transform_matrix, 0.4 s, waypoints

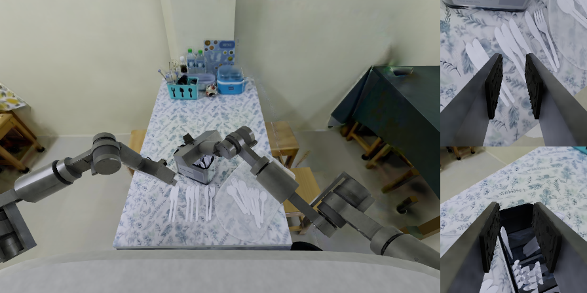R 629 153 213, 57 54 -62, 71 -70 5, 28. L 491 192 162, 17 -39 -91, -48 -84 27, 19. Base. Head 0 49. Camera 61 2 868, 66 0 -76, 0 -100 0
right matrix: 0.406 0.713 0.572 0.629 0.466 -0.700 0.541 0.153 0.787 0.047 -0.616 0.213; gripper: 0.028
left matrix: 0.863 -0.476 0.169 0.491 -0.386 -0.837 -0.387 0.192 0.325 0.269 -0.907 0.162; gripper: 0.019
base: 0.000 0.000 0.000
head: 0.000 0.849

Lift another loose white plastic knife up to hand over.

right matrix: 0.496 0.707 0.504 0.657 0.496 -0.707 0.504 0.124 0.713 0.000 -0.701 0.246; gripper: 0.079
left matrix: 0.996 -0.070 0.047 0.467 -0.066 -0.995 -0.075 0.157 0.052 0.072 -0.996 0.094
head: 0.000 0.847
